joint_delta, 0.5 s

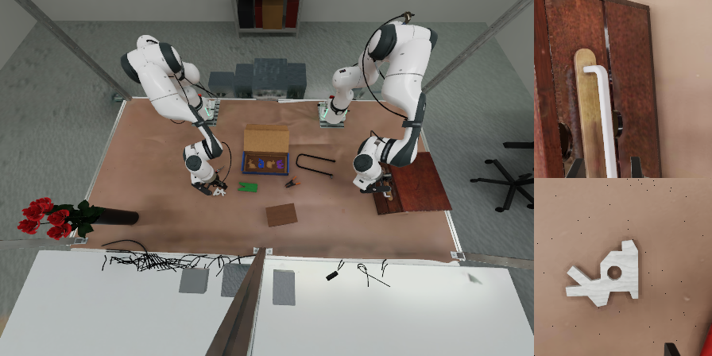R joints 17 29 5 -110 -3 139 53, 586 -293 89, 0 0 -100, -50 -87 0, 88. L joints 7 18 -12 -112 50 112 -30, 591 635 223, 1 66 -76, -3 -75 -66, 35. Camera 854 35 1063, -31 -2 -95, -2 100 -1

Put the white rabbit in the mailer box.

R501500500500500501500500 L503535506545480479482501
